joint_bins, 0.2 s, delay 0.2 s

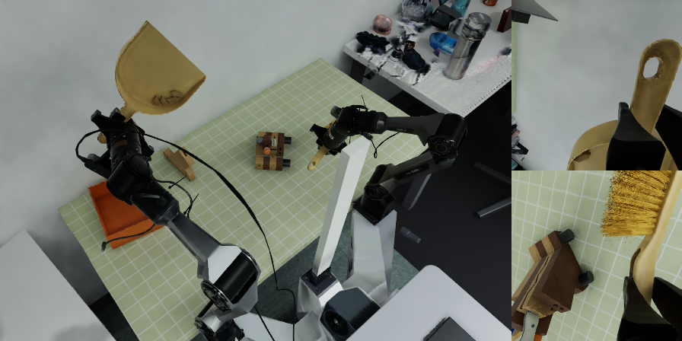R joints 18 60 -32 -17 49 102, 207 -282 128, 35 -11 -93, -91 -29 -31, 22. L joints 12 70 -89 -47 50 -82, 365 255 488, 90 -35 -24, 39 46 80, 28. Camera -321 443 1147, 47 -39 -79, -64 -77 0

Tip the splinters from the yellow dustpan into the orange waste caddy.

121 129 133 129 126 127 27 136 137 118 133 129 120 42
